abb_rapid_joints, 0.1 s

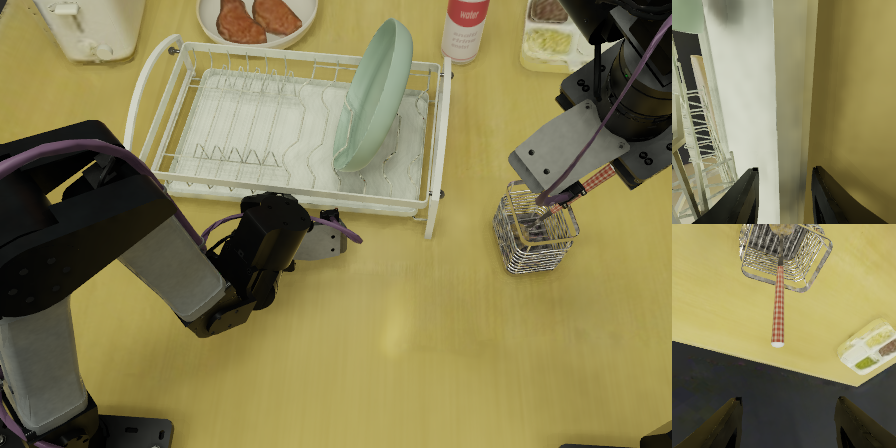R joints 30 83 90 -85 20 -95, 266 -222 267, 34 -20 -92, 80 57 17, 47. L joints -45 112 26 49 -38 67, 330 125 26, 88 -2 -47, -47 2 -88, 27. Camera -78 -4 708, 48 6 -87, 7 -100 -4
T_ROB_R: MoveAbsJ [30.2,83.5,90.3,-84.7,20.3,-95.3], vmax, fine, tool0;
T_ROB_R: g_MoveTo 47.2;
T_ROB_L: MoveAbsJ [-44.9,111.5,26.4,48.9,-37.9,66.7], vmax, fine, tool0;
T_ROB_L: g_MoveTo 26.5;

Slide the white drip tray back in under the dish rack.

T_ROB_R: g_MoveTo 47.8;
T_ROB_L: MoveAbsJ [-46.3,108.6,25.0,46.2,-38.7,65.7], vmax, fine, tool0;
T_ROB_L: g_MoveTo 27.1;
